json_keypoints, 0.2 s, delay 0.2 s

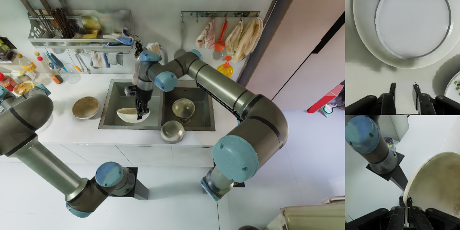R 255 160 466, -38 30 -87, 87 42 -23, 5. L 506 977 246, 24 31 -92, -79 61 0, 29. Camera -187 15 1229, 50 -3 -87, -8 -100 -2
{"right": {"points": [300.9, 123.6, 571.0, 244.5, 154.9, 469.0, 266.2, 165.4, 463.3]}, "left": {"points": [476.9, 939.5, 356.0, 486.8, 992.3, 246.0, 525.3, 962.3, 245.9]}}

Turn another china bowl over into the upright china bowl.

{"right": {"points": [315.8, 142.6, 566.6, 266.4, 173.1, 461.1, 284.2, 182.2, 457.3]}, "left": {"points": [476.8, 939.6, 355.9, 486.8, 992.3, 245.8, 525.3, 962.4, 245.8]}}
